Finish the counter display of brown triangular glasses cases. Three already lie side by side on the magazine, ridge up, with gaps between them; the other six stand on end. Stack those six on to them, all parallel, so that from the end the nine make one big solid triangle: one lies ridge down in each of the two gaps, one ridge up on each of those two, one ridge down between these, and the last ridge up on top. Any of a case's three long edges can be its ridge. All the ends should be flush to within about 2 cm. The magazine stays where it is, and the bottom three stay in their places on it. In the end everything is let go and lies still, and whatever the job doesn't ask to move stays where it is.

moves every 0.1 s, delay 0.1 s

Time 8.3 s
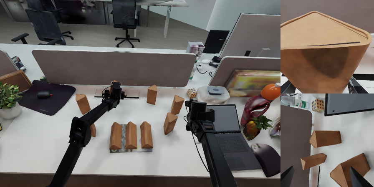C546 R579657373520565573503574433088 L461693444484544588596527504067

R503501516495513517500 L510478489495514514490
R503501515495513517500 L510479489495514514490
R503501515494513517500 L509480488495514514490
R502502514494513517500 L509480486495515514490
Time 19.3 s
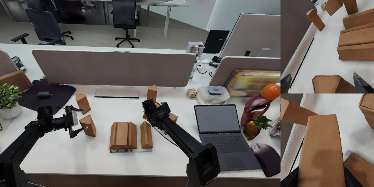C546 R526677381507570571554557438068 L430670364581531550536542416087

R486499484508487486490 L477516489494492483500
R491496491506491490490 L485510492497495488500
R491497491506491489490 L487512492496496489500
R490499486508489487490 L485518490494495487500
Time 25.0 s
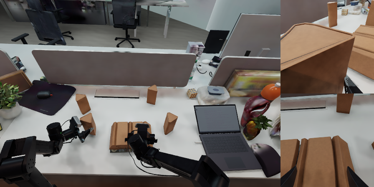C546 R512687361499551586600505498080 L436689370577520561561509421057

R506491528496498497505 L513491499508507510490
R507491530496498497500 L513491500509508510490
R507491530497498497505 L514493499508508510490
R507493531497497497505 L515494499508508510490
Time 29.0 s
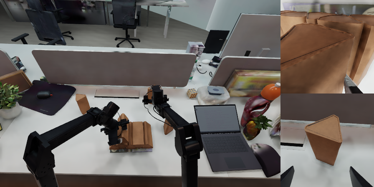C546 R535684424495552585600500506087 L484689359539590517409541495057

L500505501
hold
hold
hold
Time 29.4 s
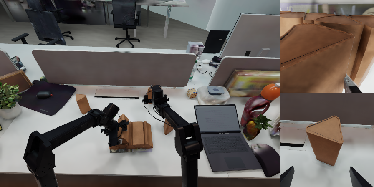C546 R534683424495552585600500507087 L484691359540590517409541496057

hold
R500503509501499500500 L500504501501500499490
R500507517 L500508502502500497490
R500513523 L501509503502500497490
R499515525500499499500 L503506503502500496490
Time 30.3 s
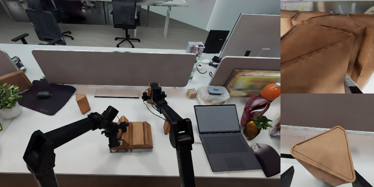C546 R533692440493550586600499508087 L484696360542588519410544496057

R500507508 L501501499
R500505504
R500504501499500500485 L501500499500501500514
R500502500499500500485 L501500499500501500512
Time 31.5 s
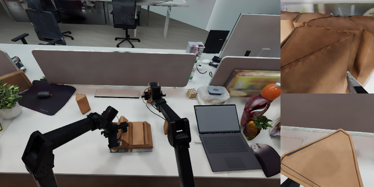C546 R533693443493551586600499508061 L483693359543588519410544497067

R498484496500496496490 L481472501501496503500
R495480495501492492490 L474474507503493506500
R495480496502493493490 L477484507503493506500
R494478494503491491490 L474489512504491508510
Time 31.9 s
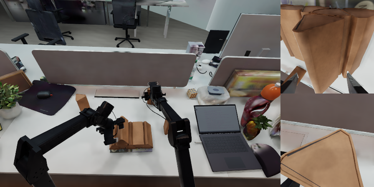C546 R533691441492554583599493515061 L476684360538589525409541494067

R492477491504488488490 L469490518505488511510
R493480493504490491490 L476491515504490508506
R492482492504489490490 L474495517504489508512
R492484489503487488490 L470496520505487510511
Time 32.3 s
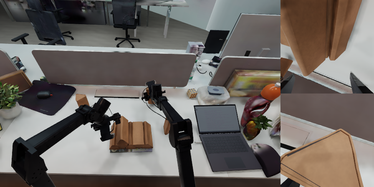C546 R531688437487555583594481527061 L468681366526591533406532486082

R493484491503490491490 L476497517504489509506
R492483491504490491490 L474500518504489509500
R492484488504488489490 L470501522505487510500
R493486490504490491490 L475500519504489508500
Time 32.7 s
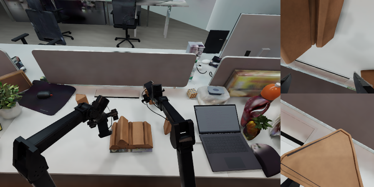C546 R528685432482557580585467542061 L458681374509590542406522473087

R493485489504489491490 L474499521505489509500
R492485486505487489490 L470500524506488510500
R493485489504489491490 L475501519505490509500
R492485489505489491490 L473501520506489509500
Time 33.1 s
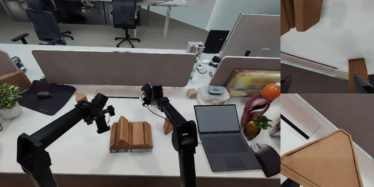C546 R527683428479558579575458551061 L450682380496588547408514465087

R492487485505487489490 L470500524507487510500
R493488488504489491490 L475500520506489508500
R492487487505489491490 L472500520506489509500
R493488482505487489490 L469501523507487510500
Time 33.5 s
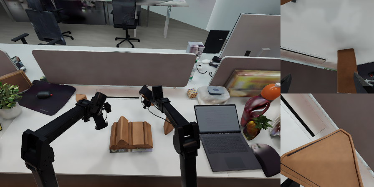C546 R525682422474560576559447561061 L441683389480583551412507454087

R494488487505489492490 L476501518506490508500
R492487486505488491490 L475501516506490508500
R492489481505486489490 L474500518507489509500
R491489476506484487490 L473502519507489509500
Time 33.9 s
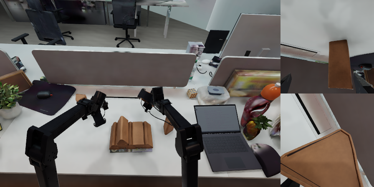C546 R523681415470561573541439568061 L433685395466577554417502444087

R491489475506483487490 L474500517507489508500
R491491476507483486490 L478499514506491507500
R491492475507483486490 L481500512505492506500
R491493475506483486490 L483500510504493505500
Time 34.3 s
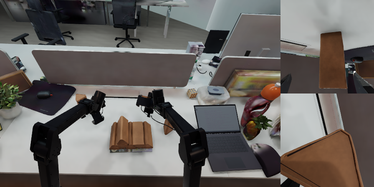C546 R520680406466563570518431570061 L428686399457572554422500438087

R492493474506482487490 L484499509504494505500
R493494474506482487490 L485499507504494505500
R493495473506483487490 L487499506504495505500
R492496473507483487490 L489499506503496504500
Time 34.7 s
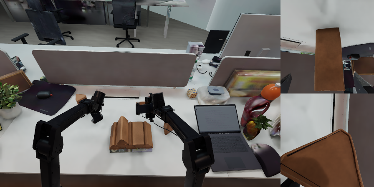C546 R518679396463566565490427568061 L424687402452568555425499434087

R492496473507482487490 L490499505502496503500
R493497474507482487490 L490500504501497503500
R493498473506482487490 L491500504502497502500
R493500473506482487490 L491500504502498502500
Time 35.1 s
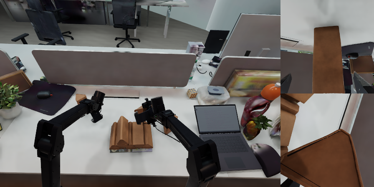C546 R516679384460569560461428557061 L422688404450567555426500433087

R494500473506483487490 L491501504501498502500
R494501474507483487490 L491502503500498502500
R495501475507483487490 L492502503500498502500
R496502476507483487490 L494499503
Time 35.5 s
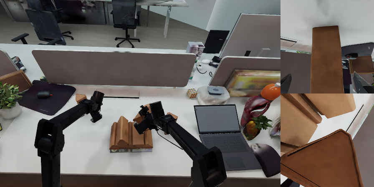C546 R514681375458572556441432543061 L421690405449567554427499432087

R496503477507483487490 L495498502
R496504478507482487490 L495498501
R496505478507482488490 L495498501
R496507479507483488490 L496498501
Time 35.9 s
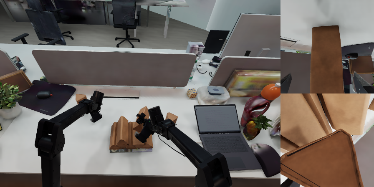C546 R513683366458575551423440524061 L421690405449567554427499432087

R496509480507484488490 L496498501
R498505488505489492490 L496498501
R498503491505490493490 L497498500
R498503491505489493490
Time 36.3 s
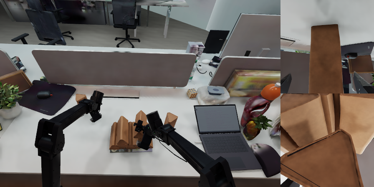C546 R512686360458577548414449507061 L420690405448566554427499431087

R497504490505489493490
R498505495504494495490
R499506498502497498490
R499505501
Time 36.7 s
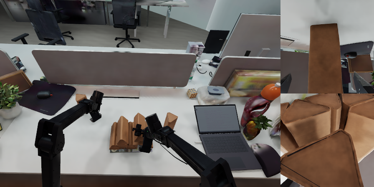C546 R511688357459579546411455497061 L420689405448566554427499431087

R499505502
R499507502
R500505502
R499502502
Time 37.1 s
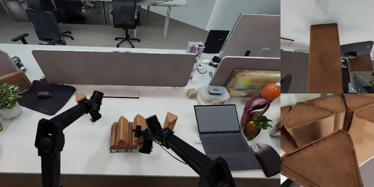C546 R511691357459579546411455497061 L420689405448566554427499431087

R499499502
hold
hold
R497504503502499502490 L495504505
R495509504503499504490 L491508509
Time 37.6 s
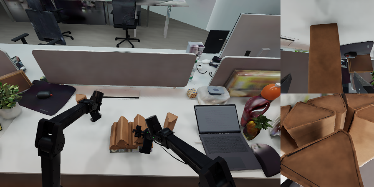C546 R511691358458578547411454496061 L419690406447566554427498431087

R495511504502499504490 L487513513
R495510504502500503490 L487515515501500500500
R497508503 L488516516
R498507501 L489515516
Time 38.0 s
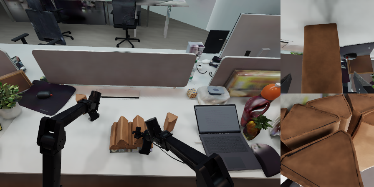C546 R510697358456576548412452495061 L413696411446565553429497430087

R498504501 L492512513
R498502501 L495509510
L498506507
L499504506
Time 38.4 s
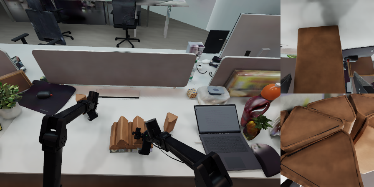C546 R510697359456575549412452495061 L410699414446565553429497430087

R499500500500500501514 L501502504500501498493
R499501500500500501512 L501501503500501498493
R499500499500500501508 L501502501500501499466
L501502500500501499469
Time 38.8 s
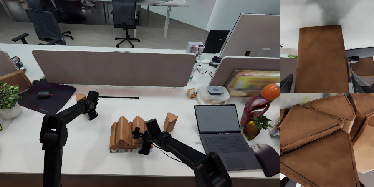C546 R510697359455575549413451494072 L410699415446565554428498430070

L501502500500501499481
L501502500500501499484
R502496496 L501502500500501499484
R505490493 L501502500500501499484
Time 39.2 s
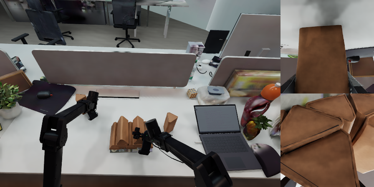C546 R510696358455575549413451494072 L410699415446565554428498430068

R510482490 L501495500
R514477487 L501488500
R519479490495504503500 L505482498502497495490
R522483494490509507500 L509477497506494491490
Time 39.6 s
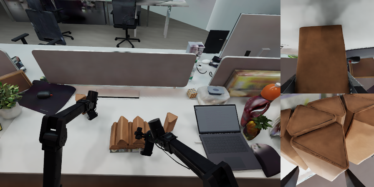C546 R514689355454574549414449496072 L410699415448567553428499431068

R524487497487512509508 L514474496509490488490
R524489498486512510508 L517474495511488486490
R524490500486513511513 L519477492511486485490
R523492501486513512509 L520478491511486485490
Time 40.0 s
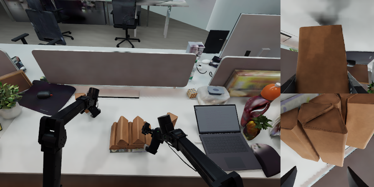C546 R523684355451575545423439519083 L416692413453570553439518423068

R523492502486512512505 L522479490511485485490
R523492502486512512500 L523479489510485484490
R522494503486512511500 L524480488510485484490
R522495503486512512500 L524480487510485485490
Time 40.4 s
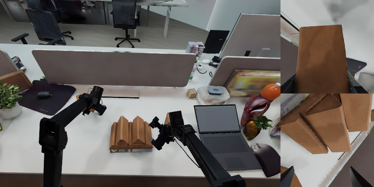C546 R532680357447574541438433541087 L425687409458574553458536417068

R523495503486513512500 L525480486510485485490
R523495503486513512500 L526480486510485484490
R523496503486512513500 L526480486510484484490
R522496502486512513500 L526480485510484485490
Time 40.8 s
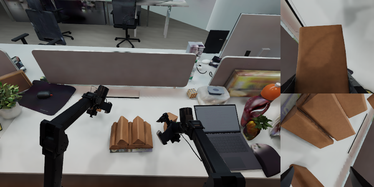C546 R543678359442572539460433563087 L437681403464577553484551416068

R522496502487512513500 L527481484509484485490
R522495502487512514500 L527481484509484485490
R522496503487512514500 L526481483509484484490
R521496502487512514500 L526481483509484484490
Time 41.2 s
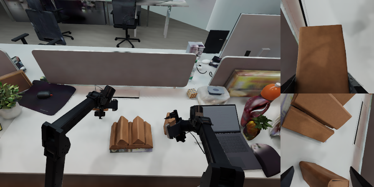C546 R551677361438568539480438575087 L446677397468578553506558419068

R521496502487512514500 L527481483510484484490
R520497502487512514500 L527482483510484485490
R520498502487513514500 L526482482509484485490
R520499501487513515500 L525482482509484484490
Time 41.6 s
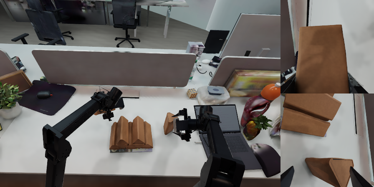C546 R561676363434563541506450586087 L459673389474579555534561429068

R519500501487513515500 L524483482509484484490
R518501501487512515500 L525483483509484484490
R517502501487512515500 L524484483509484484490
R516505501487512515500 L523485483509484484490
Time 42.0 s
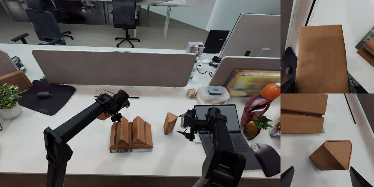C546 R568677364431558543525464590087 L468670383479579557555558440068

R513507501487511514500 L522486484509484484490
R511509502488511514500 L522487484508484484490
R509509501489510513500 L521487485508483485490
R507508501490508512500 L520488485508483485490
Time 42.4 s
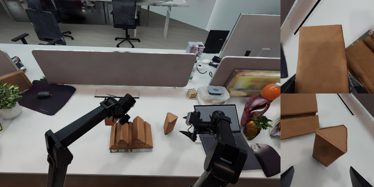C546 R573681365429554545542481589087 L478667376485579559575548455068

R505508500490507510500 L519491487508483484490
R504507499491506510500 L518495487508484484490
R502504499493505508500 L518496489508483484490
R500504500495504506500 L518496490508483484490
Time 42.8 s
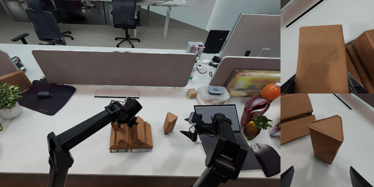C546 R575684366427551545551496586087 L487667369490578562591532475068

R497503500497502504500 L516502492507482484490
R495502501498501503500 L514509493506483486490
R495501500499500503500 L508505497505488490490
R496501500499500503500 L506505500505489492490
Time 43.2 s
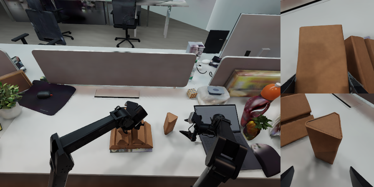C546 R574685367427551546552498585087 L492672365492578563598517491068

R496501500 L505505501505489492490
R496501500 L506505500504490493490
R496501500 L504504500504492495490
R497501499 L501503501504495498490
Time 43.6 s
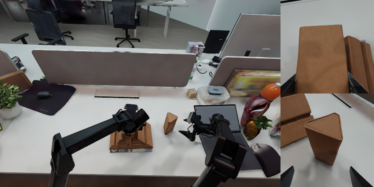C546 R574686367427551546552498585087 L494675364492578563600510500068

R497500499 L500503503503497499490
R496500499 L499501504504498500490
R496501500 L499502503504498500490
R496500500 L498502503503498500490
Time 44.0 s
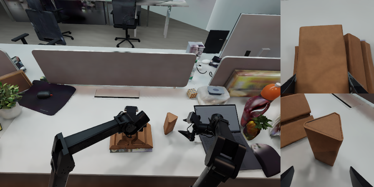C546 R573686367427551546552498585087 L494679364492578562600509501068

R497500499 L498498503504498500490
R498500498 L499495503504498500490
R498499498 L498493503504498500490
R498499498 L498492503504498500490
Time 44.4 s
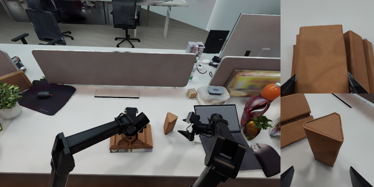C546 R573686368427551546552498585087 L494680364492578562600509501068

R499499498 L498492503504498500490
R499499498 L498491503504498500490
L499493503
L499496502
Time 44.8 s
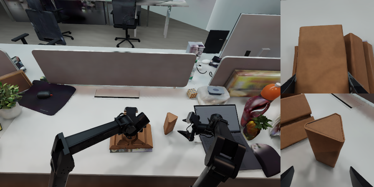C546 R572686367426550545552500585087 L494679364491576564600509503068

L500497501
L500498500
hold
hold
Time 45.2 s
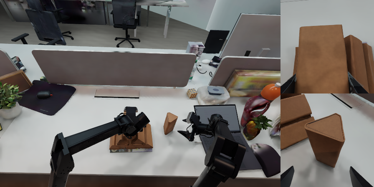C546 R572686367426550545552500585087 L494678364491575565600508503068

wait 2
R494505505499500500500 L501503499499501498490
R488510509499501499500 L503507499499502497490
R481515513 L503511498499502496490
R481517515 L503513498498502497490
R481515516 L503510499
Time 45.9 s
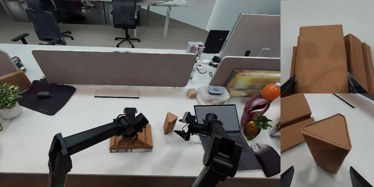C546 R565691370425549544552501586087 L494681364494576565600505503068

R482515516 L502509500
R485514514 L501508499
R489511512 L501506499
R494507509 L501504499
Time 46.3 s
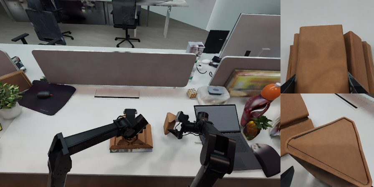C546 R558695375426550545552501586087 L494683364495576565600504503068

R497506506 L501504499
R500505504500501498485 L501504499499501500514
R501504503500501498485 L501504499499501500512
R501502502500501498461 L501503499499501500508
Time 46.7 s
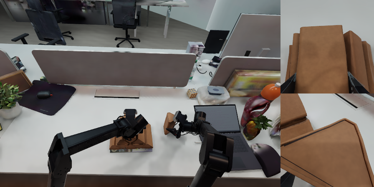C546 R557696376426550545552501585074 L494683364495576565600504502077

R501502502500501498468 L500503499
R501502502499501498481 L500503498
R501502502500501498482
R501502501500501498482 L501495497
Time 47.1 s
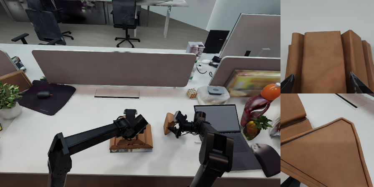C546 R557696376426550545552501585061 L494683364496576565600504502078

R501502501 L501489495
R501495501 L497481494500498498500
R502488501 L492476495500496497500
R498483501503497496490 L481475501500493495500
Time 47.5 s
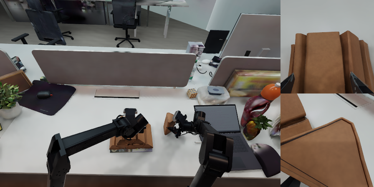C546 R558696376428552545553500585061 L494677362496576565600502503078

R492480501507494494490 L473476506501490494500
R490482500508493495490 L475482507501491495500
R488483500508493494490 L474487507500492495505
R487484500509492493490 L471489508500492494505
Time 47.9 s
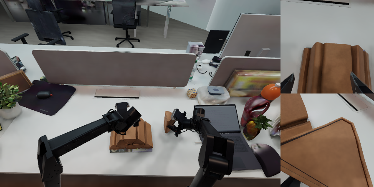C546 R555691377430556544547490588061 L485669365495575566599495513080

R485483500510491493490 L470488510500492494500
R485484500510491493490 L469488511501492494506
R485485499510491492490 L469490511501492494506
R485486499509491492490 L471491511501493494500
